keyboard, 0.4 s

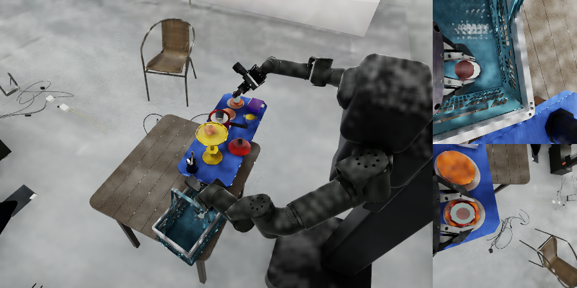R 118 986 1263, -47 82 33, 58 0 81, 48. L -75 1123 578, -22 95 22, 70 0 71, 38. Camera 1192, 0 75 66, 100 0 0

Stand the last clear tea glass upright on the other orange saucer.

R> x45 L> a1 r1 x38
